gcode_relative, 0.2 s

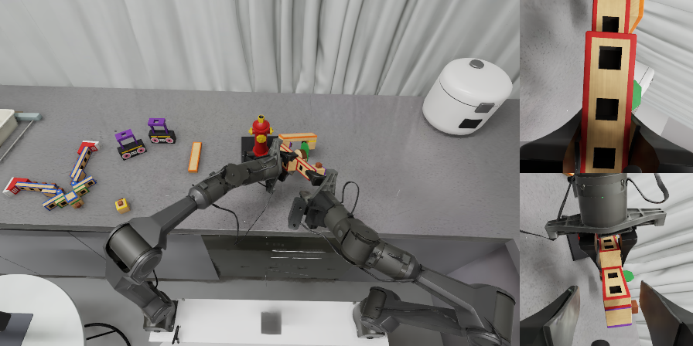R 252 -101 224, 85 34 -40, 48 -19 86, 57. L 357 -71 178, 54 -75 -38, 49 -9 87, 31. Camera -145 11 870, 55 1 -83, 3 -100 0

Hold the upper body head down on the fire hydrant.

T1 G91 G1 X0.3 Y0.4 Z-0.2 A0.0 B0.0 C0.0 S57.3
T2 G91 G1 X0.1 Y-0.1 Z0.5 A-0.1 B0.2 C-0.1 S0.0
